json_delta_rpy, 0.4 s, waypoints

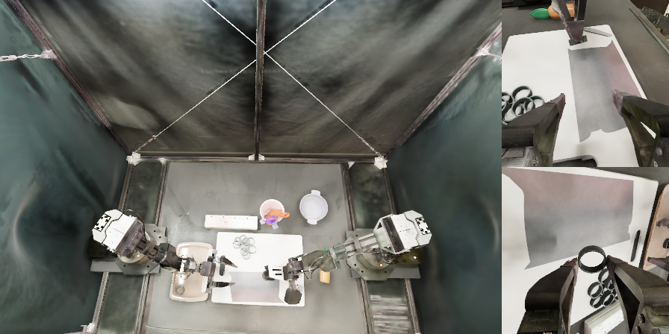R -98 -52 70, -14 55 -82, -5 82 56, 31. L -97 79 73, -10 -93 -36, -99 11 -1, 51. Camera -219 15 1234, 45 1 -89, 2 -100 0

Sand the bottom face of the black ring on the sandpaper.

{"right": {"position": {"x": 30.3, "y": 17.8, "z": 34.8}, "rotation": {"roll": 22.0, "pitch": 2.4, "yaw": -2.8}, "grip": 0.21}, "left": {"position": {"x": 28.9, "y": -17.9, "z": 34.0}, "rotation": {"roll": -8.3, "pitch": 1.0, "yaw": 2.8}, "grip": 0.79}}
